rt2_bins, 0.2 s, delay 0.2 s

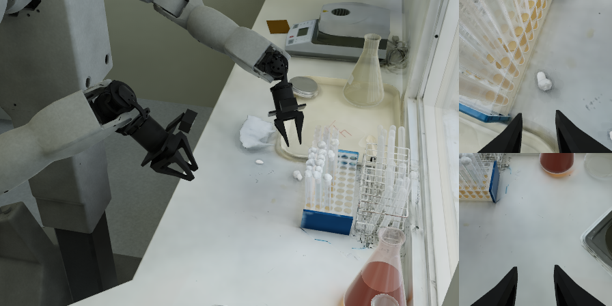R 441 -259 243, 71 -1 -70, -1 -100 0, 33. L 620 115 81, 35 -59 -73, -93 -32 -18, 31. Base. Camera 718 -1150 994, -17 78 -60, 98 21 0

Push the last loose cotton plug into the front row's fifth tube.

0 128 128 128 128 128 128 158 128 125 116 124 135 136 166 128 128 128
